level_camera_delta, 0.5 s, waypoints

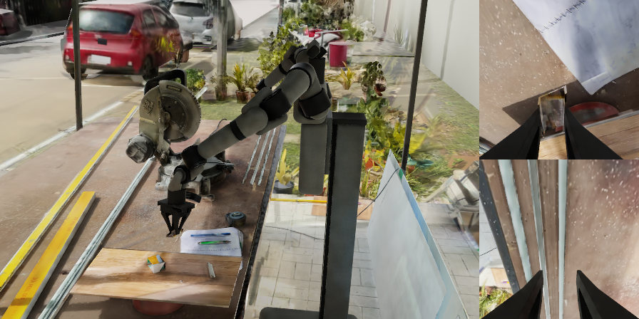R 75 724 2387, 1 99 14, -99 -1 14, 29. L -203 736 1372, -7 98 -16, 86 -2 -51, 20. Camera 853, 0 34 94, 100 0 0

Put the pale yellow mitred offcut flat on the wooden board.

R500500500500500500501 L537482371501480501480
